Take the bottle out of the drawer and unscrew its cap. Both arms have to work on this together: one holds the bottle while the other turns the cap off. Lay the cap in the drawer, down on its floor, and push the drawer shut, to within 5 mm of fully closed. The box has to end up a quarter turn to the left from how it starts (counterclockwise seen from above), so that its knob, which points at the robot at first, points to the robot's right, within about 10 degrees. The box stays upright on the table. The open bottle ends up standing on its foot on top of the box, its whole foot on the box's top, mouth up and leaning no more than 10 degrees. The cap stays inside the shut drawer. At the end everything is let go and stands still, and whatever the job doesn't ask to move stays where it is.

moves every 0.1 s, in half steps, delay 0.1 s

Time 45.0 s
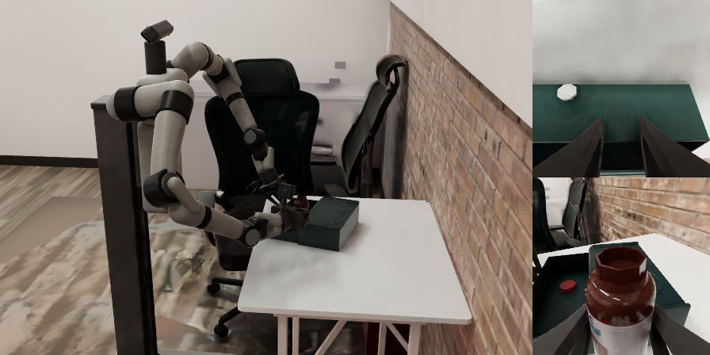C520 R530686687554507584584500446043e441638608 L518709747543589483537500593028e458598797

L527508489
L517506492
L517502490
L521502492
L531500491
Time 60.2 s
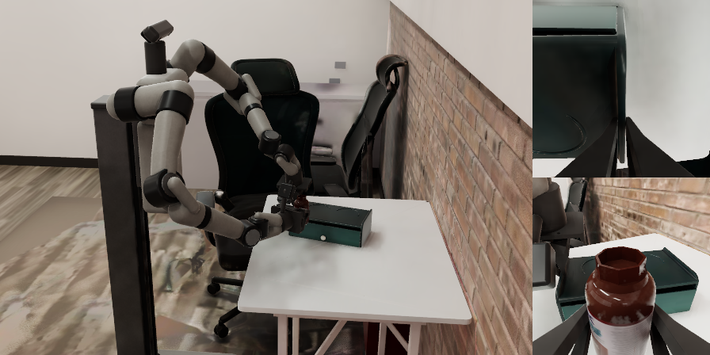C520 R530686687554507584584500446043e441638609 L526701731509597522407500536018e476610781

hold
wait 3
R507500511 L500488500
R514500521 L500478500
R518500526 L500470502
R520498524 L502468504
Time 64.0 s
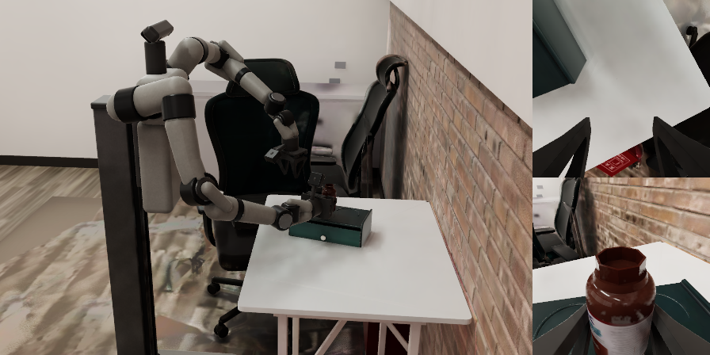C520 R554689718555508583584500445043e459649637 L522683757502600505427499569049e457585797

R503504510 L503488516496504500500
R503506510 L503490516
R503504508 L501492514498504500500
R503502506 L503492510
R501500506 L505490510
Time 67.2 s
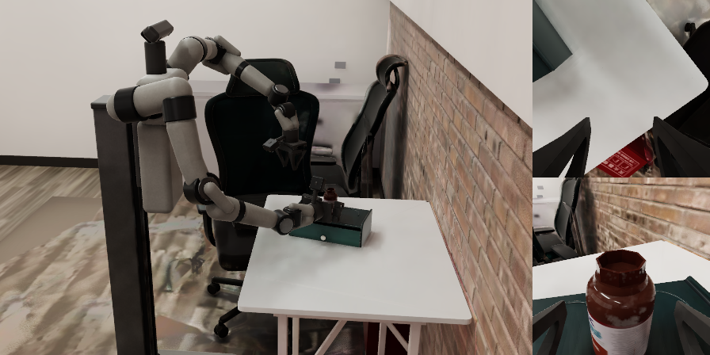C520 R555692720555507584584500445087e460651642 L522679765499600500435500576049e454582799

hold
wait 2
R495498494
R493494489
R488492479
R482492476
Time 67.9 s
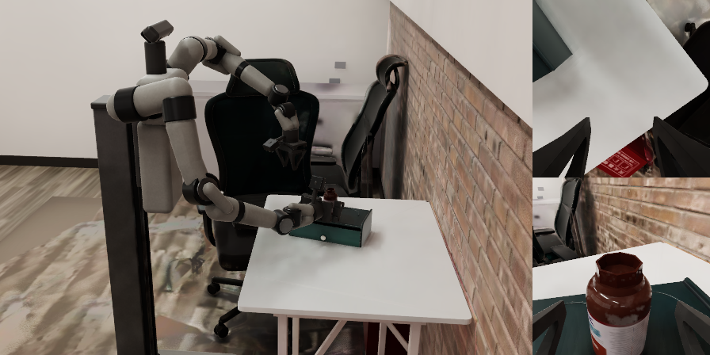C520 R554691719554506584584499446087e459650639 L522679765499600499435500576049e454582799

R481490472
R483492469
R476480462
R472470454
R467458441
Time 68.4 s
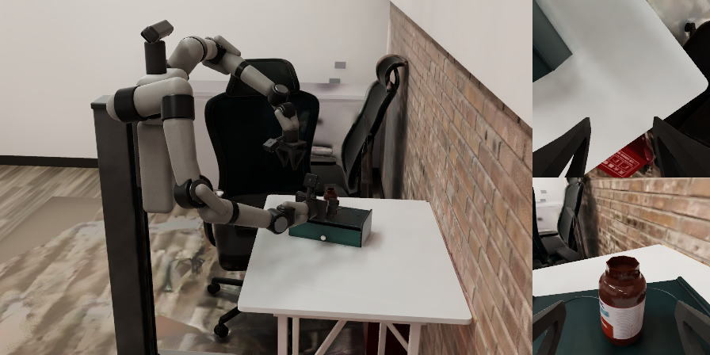C520 R549686712554505584584500446087e454648630 L522679765499600499435500576049e454582799

R466450433
R468452441
R474464452
R484486473
R495498488
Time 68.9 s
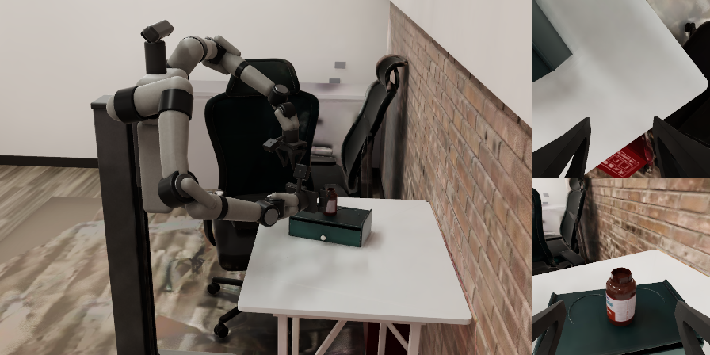C520 R542675700554505584584499446087e448640615 L522679765499600499435500576049e454582799

hold
hold
hold
hold
hold
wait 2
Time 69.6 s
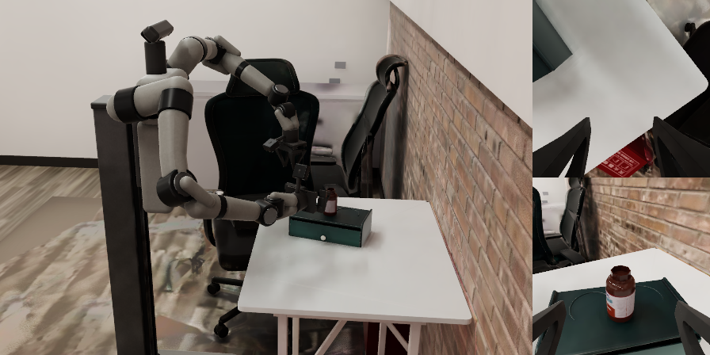C520 R541675699554506584584500446087e448639614 L522679765499600499435500576049e454582799

hold
hold
hold
hold
hold
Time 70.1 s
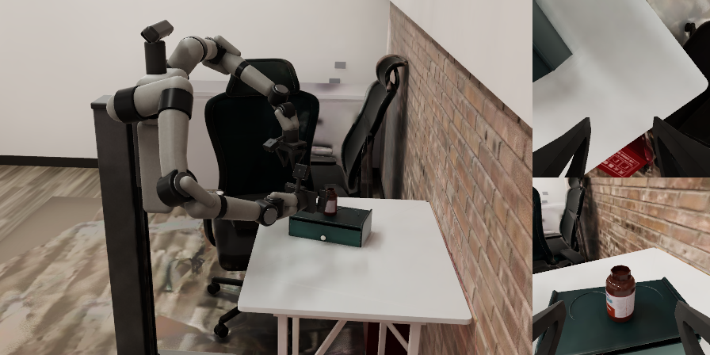C520 R541675699554506584584500445087e448639614 L522679765499600499435500576049e454582799

hold
hold
hold
hold
hold
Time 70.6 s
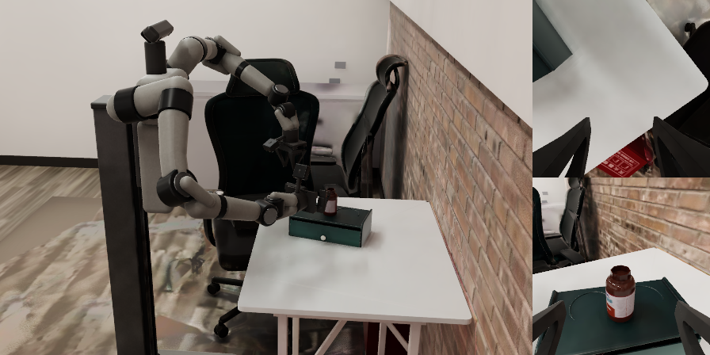C520 R541675699554506584584500445087e448639614 L522679765499600499435500576049e454582799

done
